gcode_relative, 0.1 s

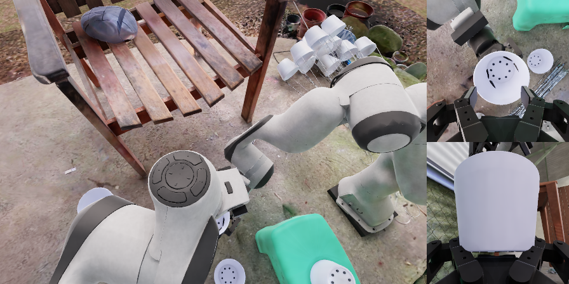R 118 129 278, -40 77 49, 89 47 -2, 64. L 133 117 392, 5 -9 -99, -99 15 -6, 62. Camera 18 156 969, 42 -22 -88, -45 -89 0

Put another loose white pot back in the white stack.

T2 G91 G1 X-1.4 Y-2.2 Z-0.2 A0.0 B-0.2 C0.2 S62.4
